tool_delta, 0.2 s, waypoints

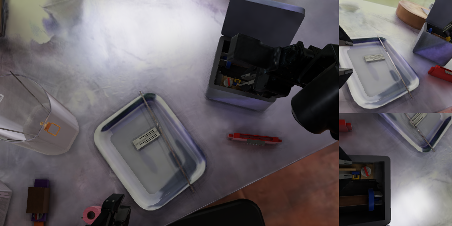R 172 872 241, -35 93 10, 25 -1 97, 14. L -104 882 -21, 28 57 77, 27 73 -63, 33. Camera 1006, 0 98 19, 100 0 0

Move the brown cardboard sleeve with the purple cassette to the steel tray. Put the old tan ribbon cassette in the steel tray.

R501500500500500500499 L478490490501495483505
